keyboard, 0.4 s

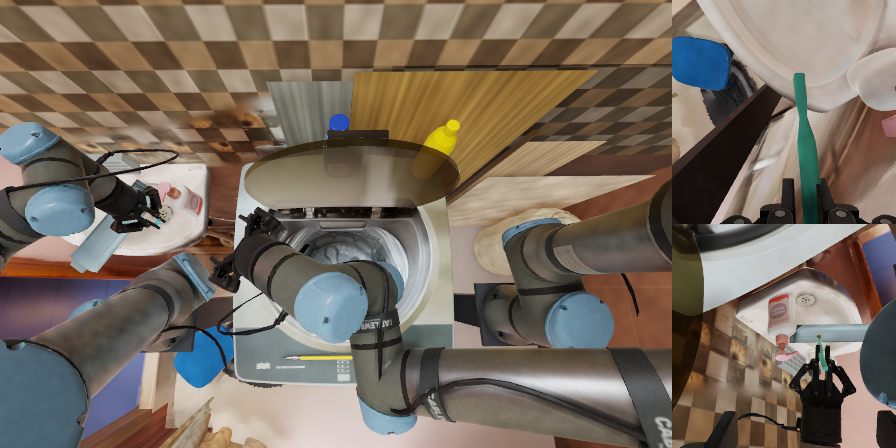R -204 509 94, -68 64 37, -49 -2 -87, 88. L -473 695 173, 8 98 -17, 50 11 86, 16. Camera 761, 1 97 24, 100 -1 0

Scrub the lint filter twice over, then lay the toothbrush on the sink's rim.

L> a93 r21 s2 i5 q6 j19 x16
